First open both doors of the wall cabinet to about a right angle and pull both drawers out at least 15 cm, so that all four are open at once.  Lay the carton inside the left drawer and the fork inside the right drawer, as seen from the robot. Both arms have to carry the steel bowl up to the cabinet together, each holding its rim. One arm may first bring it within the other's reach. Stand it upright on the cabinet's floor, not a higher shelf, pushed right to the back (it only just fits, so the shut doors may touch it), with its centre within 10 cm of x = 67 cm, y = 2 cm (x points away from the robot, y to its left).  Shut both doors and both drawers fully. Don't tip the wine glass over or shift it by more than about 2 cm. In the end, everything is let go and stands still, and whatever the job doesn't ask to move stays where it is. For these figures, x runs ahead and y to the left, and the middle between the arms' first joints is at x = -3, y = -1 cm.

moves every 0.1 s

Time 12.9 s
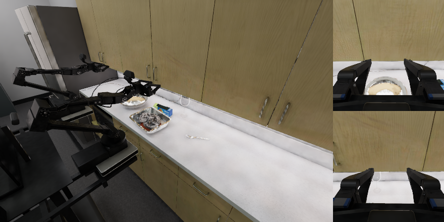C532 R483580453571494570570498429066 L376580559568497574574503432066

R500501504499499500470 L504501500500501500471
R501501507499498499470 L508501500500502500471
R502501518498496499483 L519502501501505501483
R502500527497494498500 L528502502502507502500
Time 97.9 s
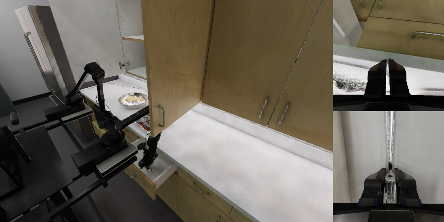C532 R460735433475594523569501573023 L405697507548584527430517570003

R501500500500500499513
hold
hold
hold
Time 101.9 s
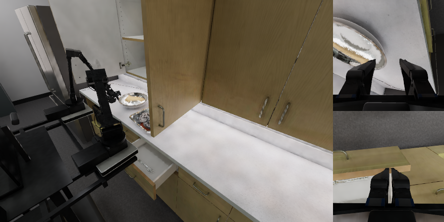C532 R403699442489599511430485570004 L379667564504585552409525467048

R493505487499490497500 L492510537509490495500
R495506490499493497500 L494509530507492496500
R497513493498496497500 L495511532507492495500
R498520497498498498500 L498512533507492493500
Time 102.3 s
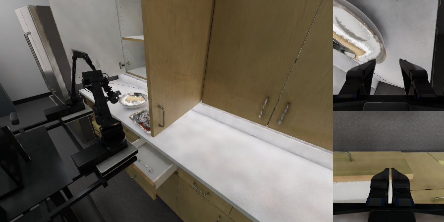C532 R402702438492599507424489564004 L377670574504580559416535458048

R497519501498499498500 L497511530506493494500
R496519503 L498510525505495496500
R496519504499499499500 L501511522504496496500
R496519504498500499500 L501510520504497496500
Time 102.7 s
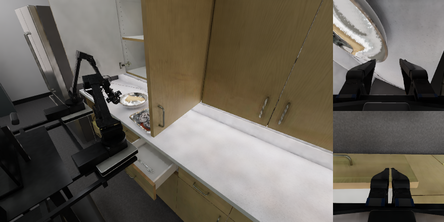C532 R402708438494600505424493564004 L376674581505577563421542455048

R496516504 L501508518503497497500
R496513504499500499500 L500507515502498498500
R497510504 L501505513502498498500
R497509504 L500505511502498499500
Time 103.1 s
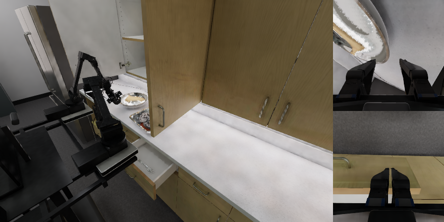C532 R402712438496600503423495564004 L376676585506576565423545454048

R497509503 L501505510
R496509504 L501505511
R497509504500500500500 L500506511
R497506504 L499504509
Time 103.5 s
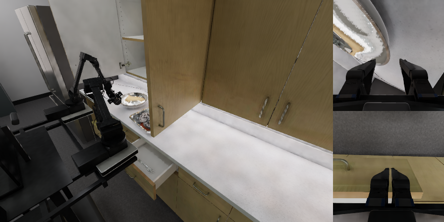C532 R402715438496600502424495564004 L377678587506576565423545454048

R496503504 L499501508
R497502504 L500500506
R497502503 L500500505
R497502504 L500500505
R497501504 L500500505
